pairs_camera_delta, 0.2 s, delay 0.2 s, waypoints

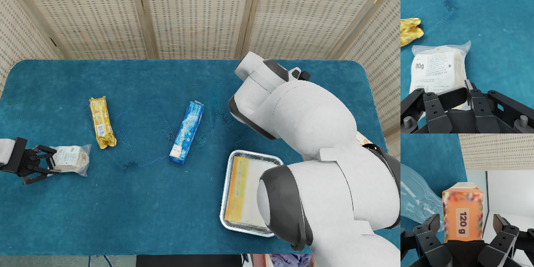R 388 -32 845, 82 54 19, 34 -18 -92, 78. L -466 118 854, 57 35 74, -7 92 -38, 0. Camera 880, 1 -37 -93

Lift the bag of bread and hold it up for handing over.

R: position x=+4 y=-2 z=+2 rotation rx=+0.5 ry=-0.9 rz=+0.0 grip=-1 | L: position x=+0 y=-17 z=-15 rotation rx=+0.4 ry=-1.1 rz=-1.5 grip=-1
